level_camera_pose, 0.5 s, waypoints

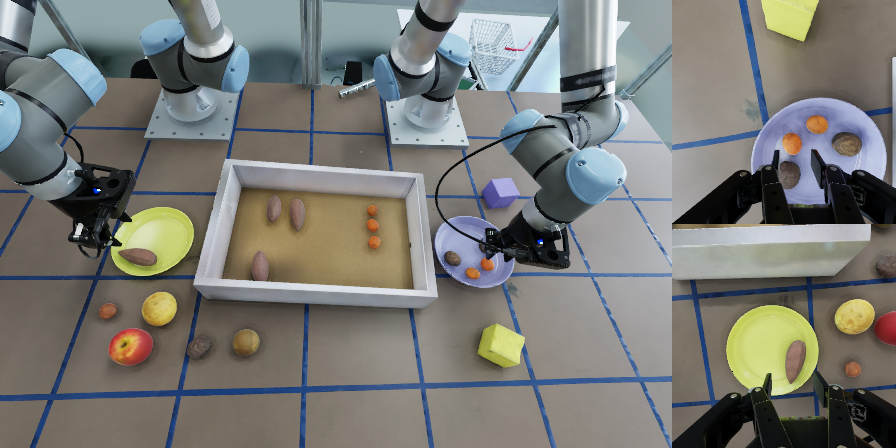R -410 586 311, 0 100 1, -4 1 -100, 55. L 419 637 301, 1 100 0, -99 1 15, 40. Camera 708, 5 86 50, 100 -6 0
R397646328500600501496501400055 L605659325501600500401501515040

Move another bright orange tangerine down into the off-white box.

R398660324500600501498501400054 L605670325501600500400500506040
